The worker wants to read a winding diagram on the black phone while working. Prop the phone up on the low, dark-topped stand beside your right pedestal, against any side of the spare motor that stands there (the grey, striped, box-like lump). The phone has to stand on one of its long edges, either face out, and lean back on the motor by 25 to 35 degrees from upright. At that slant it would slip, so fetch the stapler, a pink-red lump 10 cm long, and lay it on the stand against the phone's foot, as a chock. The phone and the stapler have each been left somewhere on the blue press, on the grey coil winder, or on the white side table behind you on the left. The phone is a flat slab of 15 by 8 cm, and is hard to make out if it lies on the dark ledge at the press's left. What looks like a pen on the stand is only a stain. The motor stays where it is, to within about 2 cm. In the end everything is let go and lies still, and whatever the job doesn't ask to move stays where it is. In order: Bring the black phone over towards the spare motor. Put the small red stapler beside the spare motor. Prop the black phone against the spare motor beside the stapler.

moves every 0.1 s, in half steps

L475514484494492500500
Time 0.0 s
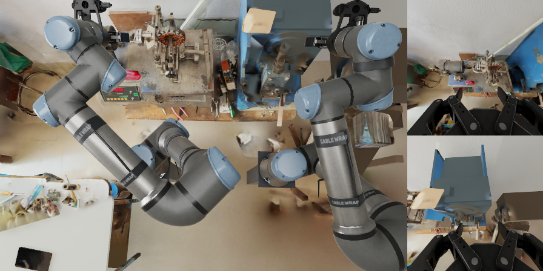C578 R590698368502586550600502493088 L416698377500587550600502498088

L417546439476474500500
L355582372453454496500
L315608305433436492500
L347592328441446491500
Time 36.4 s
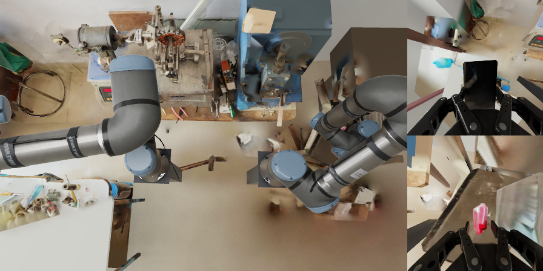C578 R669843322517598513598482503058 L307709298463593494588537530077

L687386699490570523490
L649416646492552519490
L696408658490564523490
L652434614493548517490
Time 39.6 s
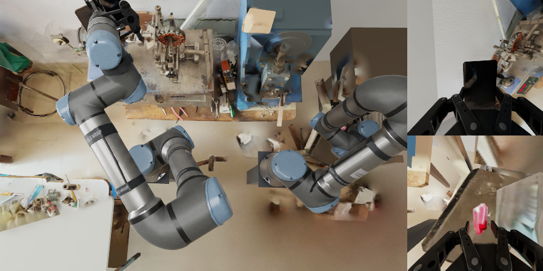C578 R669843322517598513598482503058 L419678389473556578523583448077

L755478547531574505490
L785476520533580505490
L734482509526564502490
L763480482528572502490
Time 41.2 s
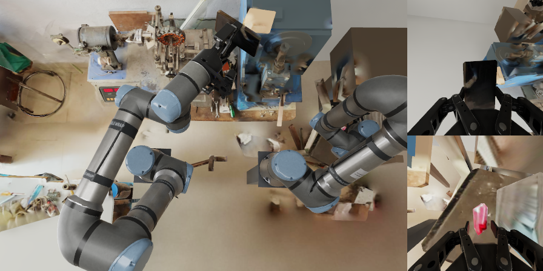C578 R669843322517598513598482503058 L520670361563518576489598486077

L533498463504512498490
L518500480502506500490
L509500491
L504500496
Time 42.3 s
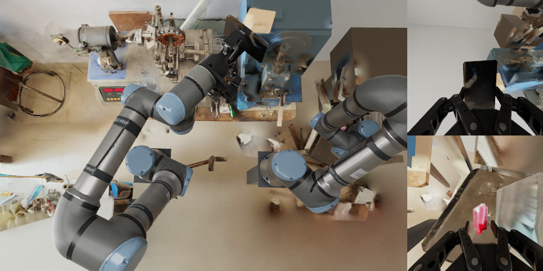C578 R669843322517598513598482503058 L526673359566517573488599489077

L635642531501514516490
L668686518504518520490
L637656507503514516490
L651684483504516520490
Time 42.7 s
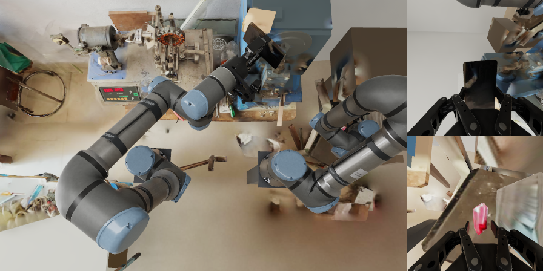C578 R669843322517598513598482503058 L543691362569521569480597490077

L655706457506516522490
L623668458503514518490
L627692433505516518490
L619700414507516517490
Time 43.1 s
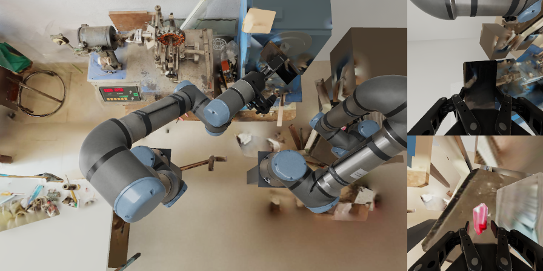C578 R669843322517598513598482503058 L560713357572525565472596494077

L610708398508516519490
L594694396507514517490
L567654412507512513490
L541604438505508510490
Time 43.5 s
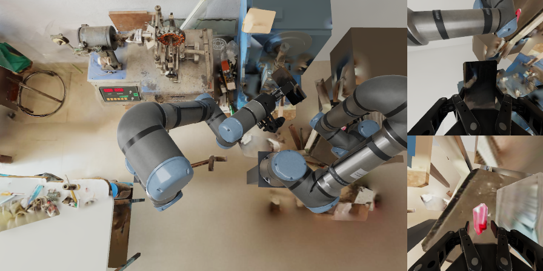C578 R669843322517598513598482503058 L572735346574529561465594499077

L523562462502504506490
L510532479
L505516490
L502508496
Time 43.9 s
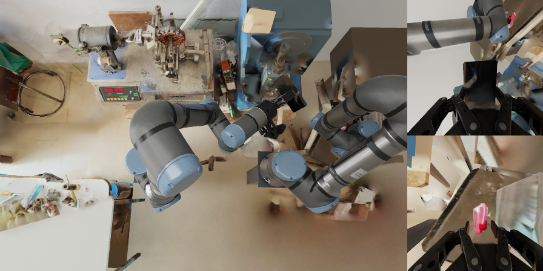C578 R669843322517598513598482503058 L574741343574530560463593500077

L502504498
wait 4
R500498502500498502500
R497492506502498504500
R491482513502494506500
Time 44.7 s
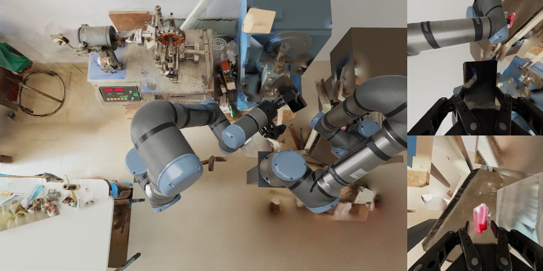C578 R669843322516598513598483504058 L574741342574530560463593500077

R486468523505492510500
R479454532505488512500
R471440539507486515500
R464424545510482519500
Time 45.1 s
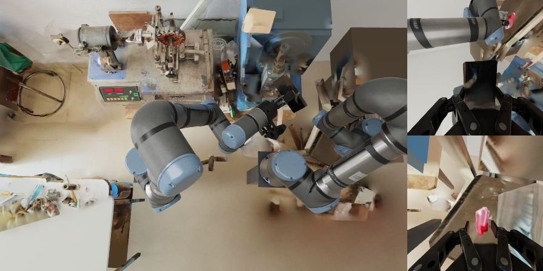C578 R666838325511598516599488508058 L574741342574530560463593500077

R452410548510478523500
R442394551512476525500
R432378550514474529500
R420362549517474531500
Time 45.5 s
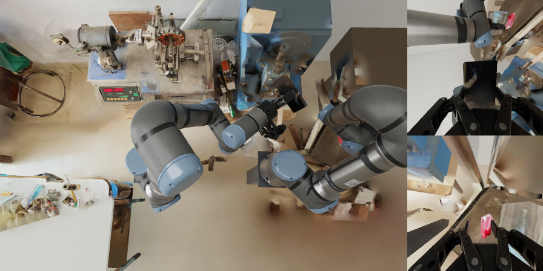C578 R660826331499598521599498517058 L574741342574530560463593500077

R409348544519472533500
R397336539521472532500
R386326532521472534500
R375316522523472534500
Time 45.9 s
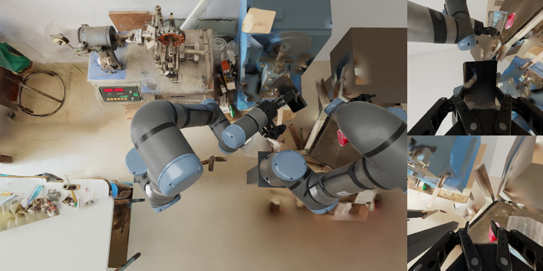C578 R648808336483594528595509528058 L574741342574530560463593500077

R367310513525474534500
R360306504525474534500
R353304496527476534500
R350306486527478534500
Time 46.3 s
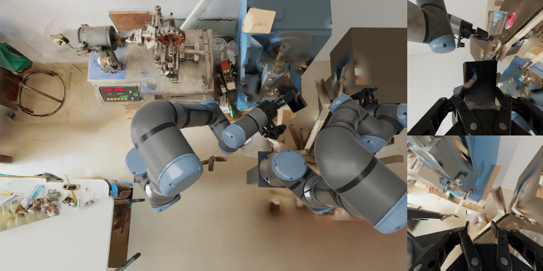C578 R631785337466588534590519540058 L574741342574530560463593500077

R348310479529480534500
R349316470529480532500
R351326464529482530500
R356338460526484528500
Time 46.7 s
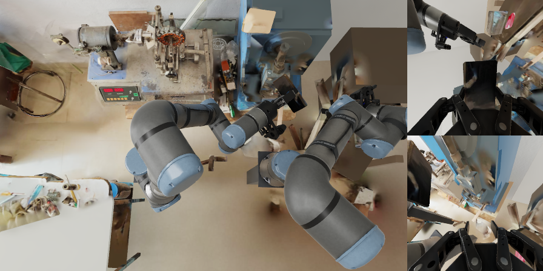C578 R613763334451577541583526550058 L574741342574530560463593500077

R364350457524486526500
R374366456524490522500
R386380457522492520500
R398398460520492518500
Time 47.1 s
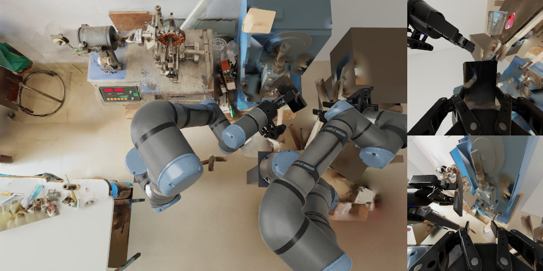C578 R598746329442568545578529556058 L574741342574530560463593500077

R415414465517494515500
R431434472513496511500
R450452480509496507500
R469470487506498505500
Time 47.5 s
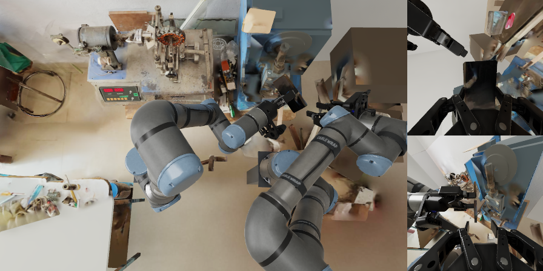C578 R589738325438562548575530559058 L574741342574530560463593500077

R481482492
R490490497
R496494498
R498496500
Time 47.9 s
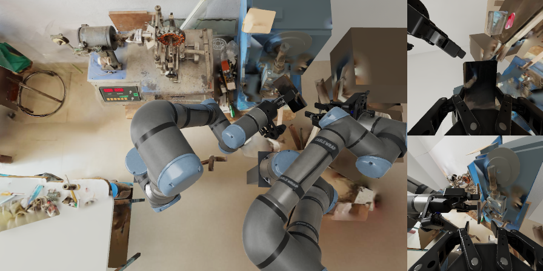C578 R587736324437561548574530560058 L574741342574530560463593500077

hold
hold
R492506505500500500478
R485514511500500500478
R479522516500500500478
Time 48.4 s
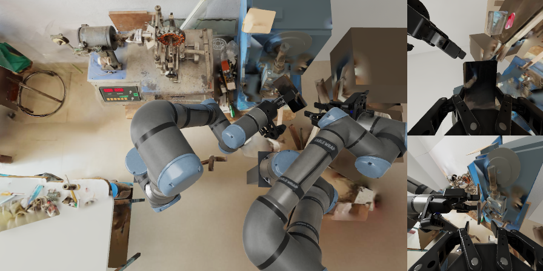C578 R587737325437561548574530560051 L574741342574530560463593500077

R474528520
R472530522500500500491
R475526518
R475526518
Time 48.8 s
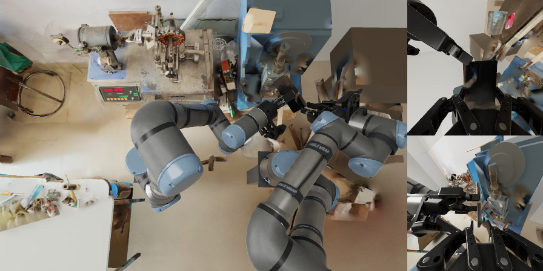C578 R584740327437561548574530560036 L574741342574530560463593500077

R473526518
R477522516
R479520514
R481518514
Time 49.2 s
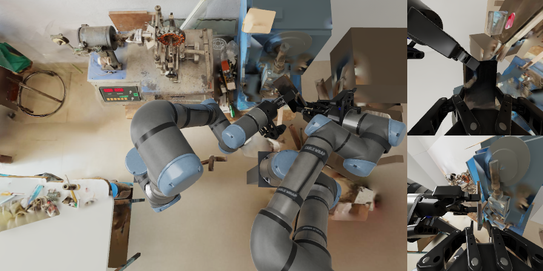C578 R581743329437561548574530560036 L574741342574530560463593500077

R485514511
R487512509
R490508505
R494506502
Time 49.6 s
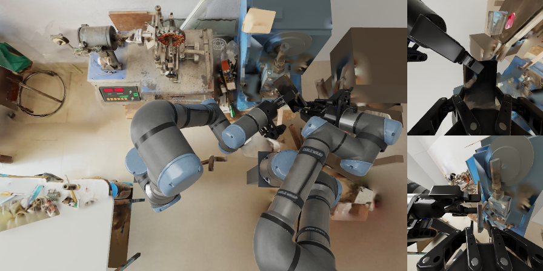C578 R580744331437561548574530560036 L574741342574530560463593500077

R498504500500498500464
R498502500500498500464
R500502500500500500464
hold
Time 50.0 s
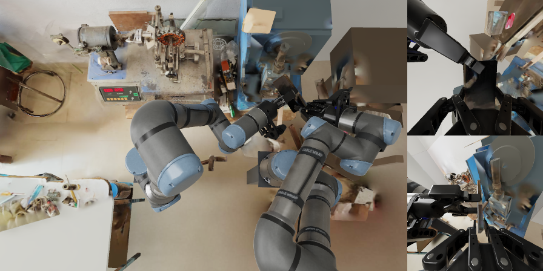C578 R579744331437561548574529561016 L574741342574530560463593500077

R500500500500500500477
R500500500500500500490
R500500500500500500490
R500500500500500500490
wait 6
L500500500500500500514
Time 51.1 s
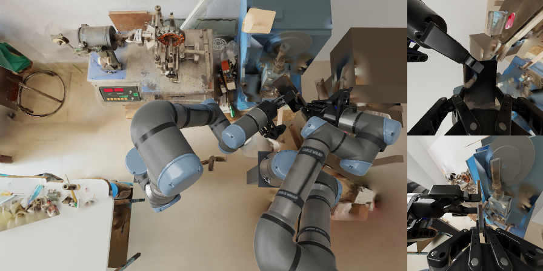C578 R579744331437561548574529561010 L574741342574530560463593500077

L500500500500500500510
L500500500500500500510
L500500500500500500510
L500500500500500500510
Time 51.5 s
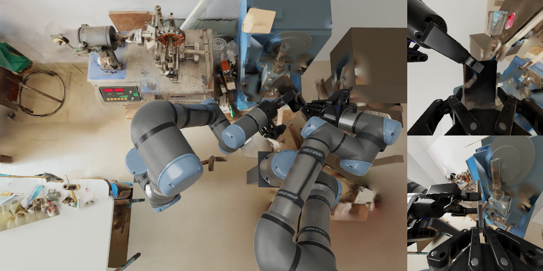C578 R579744331437561548574529561010 L574741342574530560463593500087

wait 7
L494498495
L489496491
L483494487
L483494485
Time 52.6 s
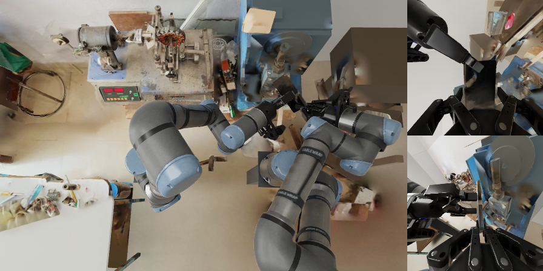C578 R579744331437561548574529561010 L573741342574530560463593500087

L483494485
L483494487
L485494487
L485494489
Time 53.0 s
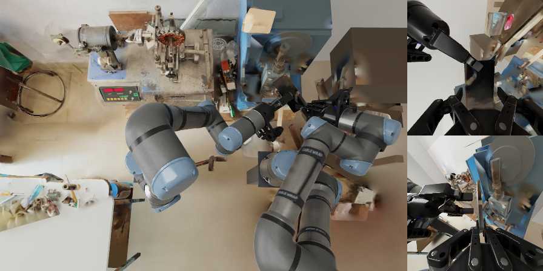C578 R579744331437561548574529561010 L571740340574530560463593500087

L487494489
L489496491
L489498491
L491498493
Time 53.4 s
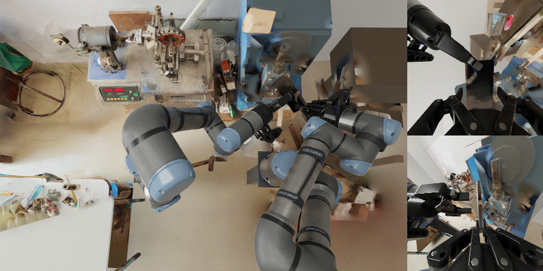C578 R579744331437561548574529561010 L570739339574529560463593500087

R500498500 L491498493
R500496500 L491498493
R500496500 L492498495
R500494500 L494498495
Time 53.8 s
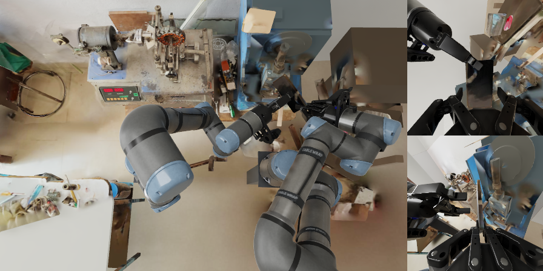C578 R579744331436561548574530560010 L569739338574529560463593500087

R500492500 L494500495
R500492500 L494500495
R500492500 L494500495
R500492500 L494498495
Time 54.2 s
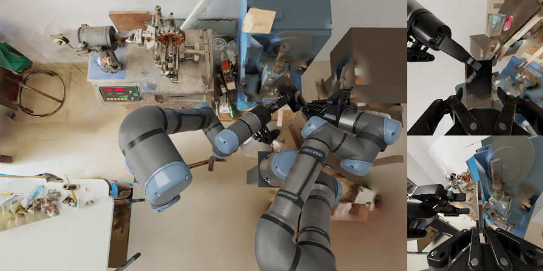C578 R579744331436561548574530560010 L568739338574529560463593500087

R500492500 L494498495
R500492500 L494498495
R500492500 L494500495
R500494500 L496500496
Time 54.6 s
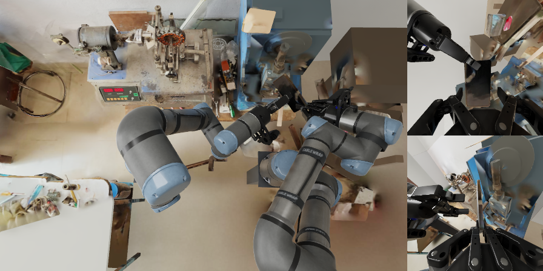C578 R579743331436561548574530560010 L567738337574529560463593500087

R500496502 L496500496
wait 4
R506500503
R521504510500504498490
R544512522500508496490
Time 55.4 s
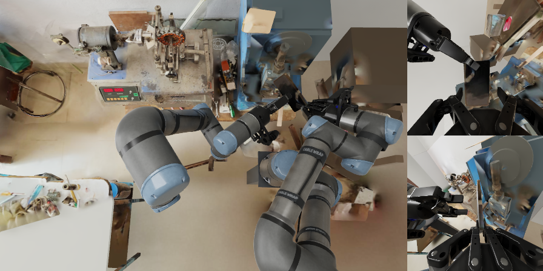C578 R580743331437561548574529560010 L567738337574530560463593500087

R573522538498514494490
R606536549497518492490
R639554559497524490490
R672574560497528488490
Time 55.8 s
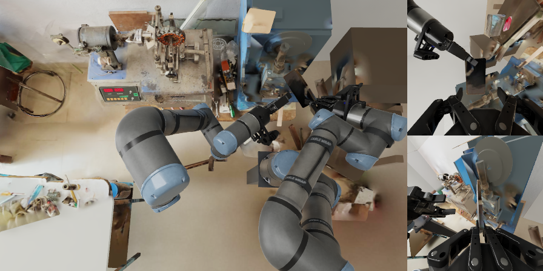C578 R591746337442563552579528554010 L567738337574530560463593500087

R699596554495534488490
R724620539495536486490
R679600525495528490490
R689618508495530488490
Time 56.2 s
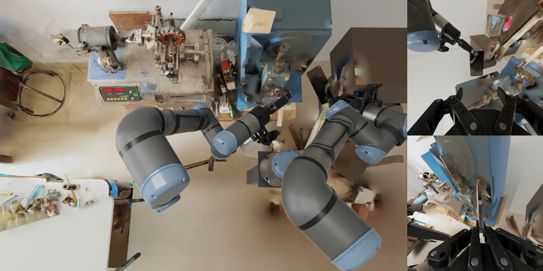C578 R615758343453567558587525542010 L567738337574530560463593500087

R700640487493532489490
R720670466493536487490
R676642465493530491490
R678662443493532491490
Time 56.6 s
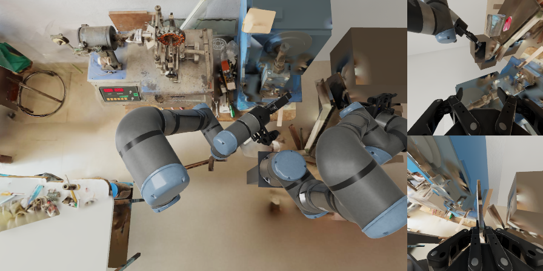C578 R639775341464570562593521530010 L567738337574530560463593500087

R672678421491532491490
R633644433493526493490
R633666413491528493490
R624678397491528493490
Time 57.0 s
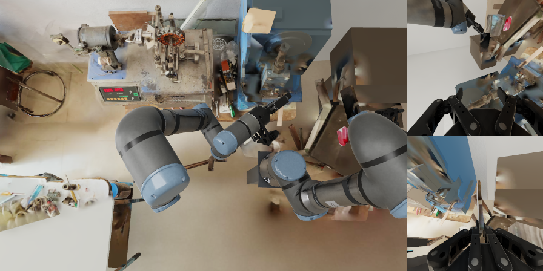C578 R657794333474573563597519518010 L567738337574530560463593500087

R618696380491530491490
R588656400493524493490
R573656394494522495490
R558648397494522495490
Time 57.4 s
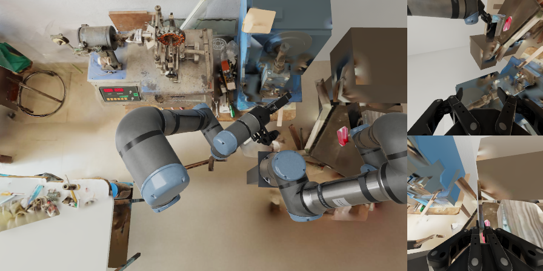C578 R670815320484576563599516506010 L567738337574530560463593500087

R546642398494520497490
R534626407494518497490
R522598428494514497490
R512564451496508498490
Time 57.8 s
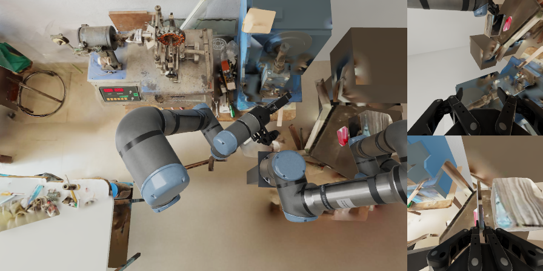C578 R675830309490578562599514498010 L567738337574530560463593500087

R506538471
R503520484
R501510492
R500506496
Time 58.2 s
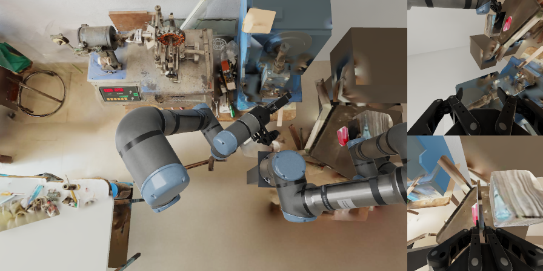C578 R675833307491578562599514497010 L567738337574530560463593500087

R500504496
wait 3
R508514499500500506490
R528544500500502522490
R544568498501502536490
R548572500501502540490
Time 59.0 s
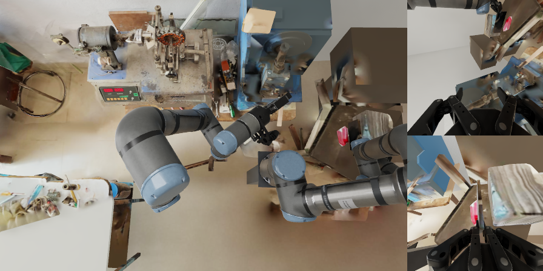C578 R678838306486577562598521496010 L567738337574530560463593500087

R538558499501502532490
R524538500502502522490
R514520499501500512490
R506510500500500506490
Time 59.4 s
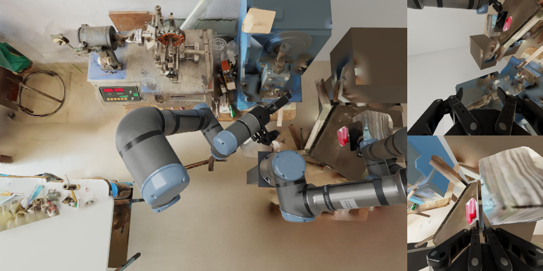C578 R682843306478575562595531496010 L567738337574530560463593500087

R502504500
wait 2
R498502500
R498504500500500504490
R500506500
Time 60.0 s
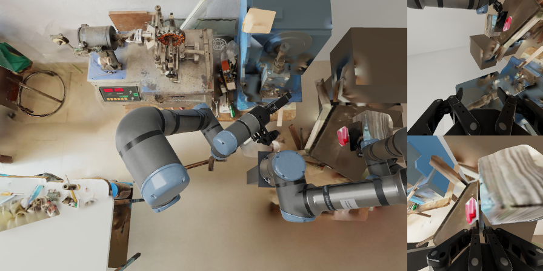C578 R682844306477575562595532496010 L567738337574530560463593500087

R500506500500500506490
R500508500500500506490
R500508500501500508490
R500508500501500508490
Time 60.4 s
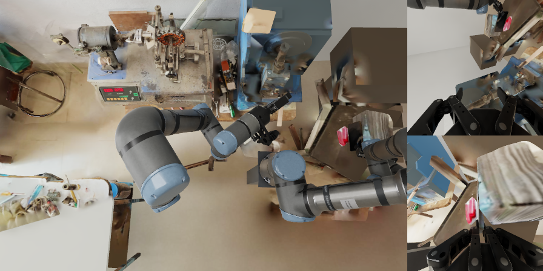C578 R682845306475574562594535496010 L567738337574530560463593500087

R500508500501500508490
R500508500500500506490
R500508500500500506490
R498508500500500506490
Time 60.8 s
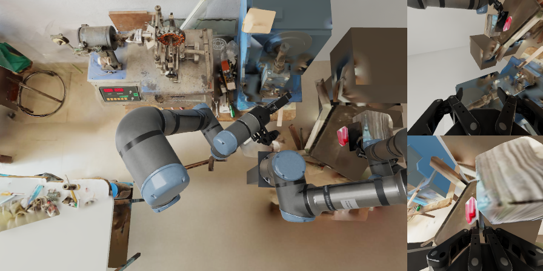C578 R682846306473573562593538496010 L567738337574530560463593500087

R498508500500500506490
R498508500500500506490
R500508500500500506490
R500508500500500506490
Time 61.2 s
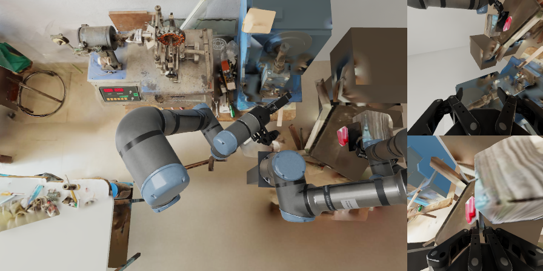C578 R682847306471573562592540496010 L567738337574530560463593500087

R500506500500500506490
R498506500
R498506500
R498508500
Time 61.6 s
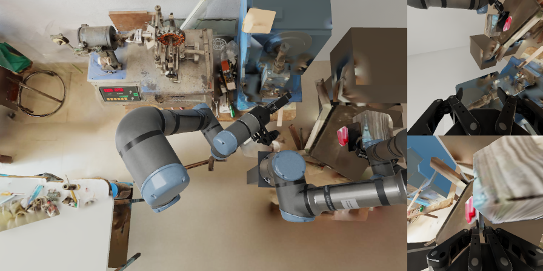C578 R682848306469572562591542496010 L567738337574530560463593500087

R498508500
R496508500
R496508500
R496508500
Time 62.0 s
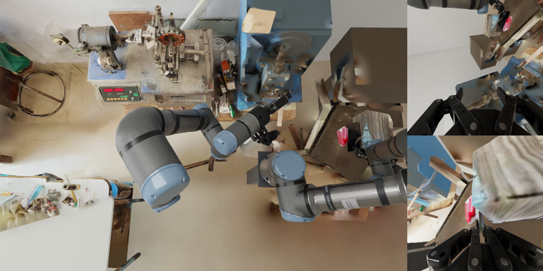C578 R682849306469572562591542496010 L567738337574530560463593500087

R496506500
R496506500
R496506500
R496506500
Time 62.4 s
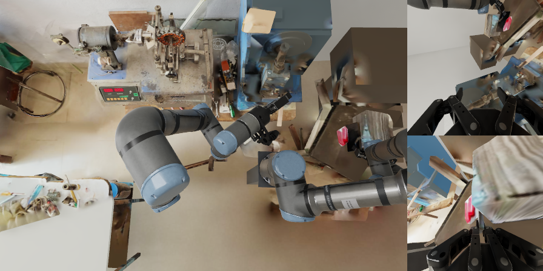C578 R681849306469572563591542496010 L567738337574530560463593500087

R500500500
hold
R500498500
R500496500
R500494500
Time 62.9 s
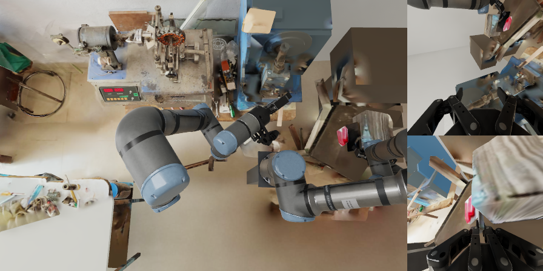C578 R681849306469572563591542496010 L567738337574530560463593500087

R500492500
R502492500
R502492500
R502496500500500506490
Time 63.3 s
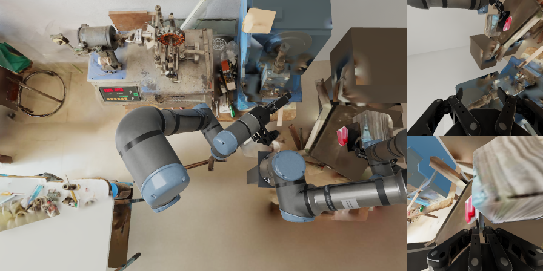C578 R681849306469572563591542496010 L567738337574530560463593500087

R504500500501500512490
R506500501501500510490
R504500502501500508490
R502502500500500506514
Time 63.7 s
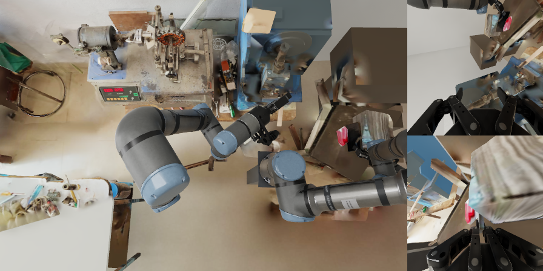C578 R682848306466570563589546497010 L567738337574530560463593500087

R500500500500500502512
R502500500500500500512
R502500500500500500512
R500500500500500500505
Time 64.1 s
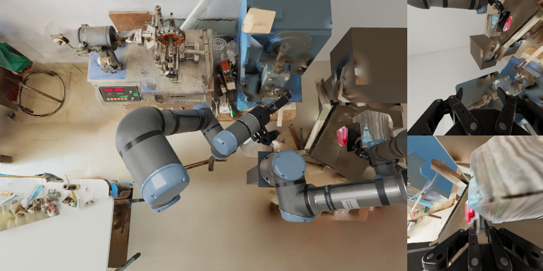C578 R682849306466570563588546497022 L567738337574530560463593500087

hold
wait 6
R516468473
R530438445
R529426441501500484528
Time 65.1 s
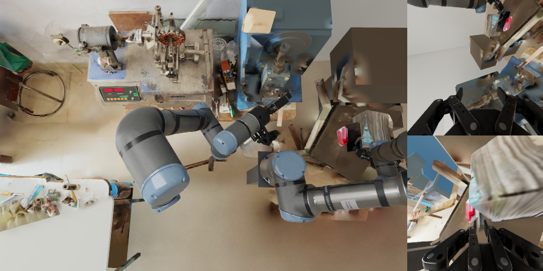C578 R683846304465570563588547497022 L567738337574530560463593500087

R522424448499500466528
R509432461498500452528
R500440472497500442528
R494442478497500438515
